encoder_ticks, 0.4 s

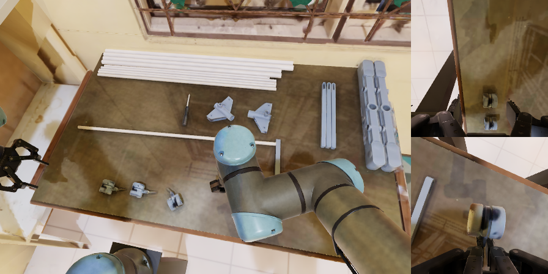R joints 115 -96 131 -126 -90 2, 285 5 102, 0 0 -100, -40 92 0, 6. L joints 135 -93 115 -94 -107 139, 215 562 171, 0 -42 -91, 100 -2 1, 65. Camera 102 -15 811, 42 17 -89, 19 -98 -9
3357,959,3538,616,1022,2075,6,3580,995,3360,975,827,3635,65

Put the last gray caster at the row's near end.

3507,1107,3489,515,1020,2225,0,3580,995,3360,975,827,3635,66
